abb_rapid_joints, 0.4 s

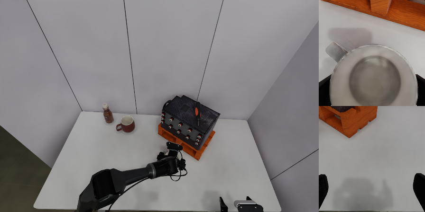R joints 1 4 -30 -2 64 -4, 109 -306 183, 83 1 -56, 6 -100 8, 100. L joints -60 114 -89 33 52 -64, 311 -60 72, 50 -10 -86, -25 -97 -3, 87. Camera -66 8 901, 68 2 -74, 6 -100 3
T_ROB_R: MoveAbsJ [0.7,3.9,-29.9,-2.4,64.3,-4.5], vmax, fine, tool0;
T_ROB_R: g_MoveTo 99.8;
T_ROB_L: MoveAbsJ [-60.3,114.4,-88.7,33.0,51.8,-64.4], vmax, fine, tool0;
T_ROB_L: g_MoveTo 86.5;

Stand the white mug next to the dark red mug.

T_ROB_R: MoveAbsJ [5.8,22.1,-40.6,-6.7,59.1,2.4], vmax, fine, tool0;
T_ROB_R: g_MoveTo 90.1;
T_ROB_L: MoveAbsJ [-58.0,110.9,-91.2,30.7,57.6,-61.9], vmax, fine, tool0;
T_ROB_L: g_MoveTo 45.9;
